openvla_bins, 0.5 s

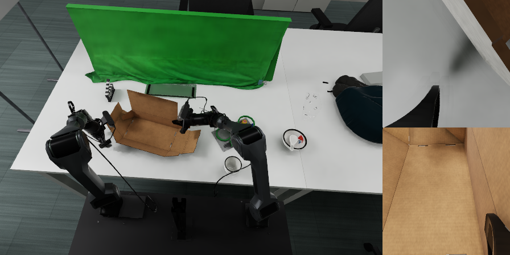R -81 -30 1039, -83 6 55, 29 -81 52, 3. L -427 47 1017, 4 39 92, 58 74 -34, 99. Camera 934, 2 -52 -85

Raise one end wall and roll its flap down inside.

128 128 128 128 128 128 0 130 134 126 122 123 160 255
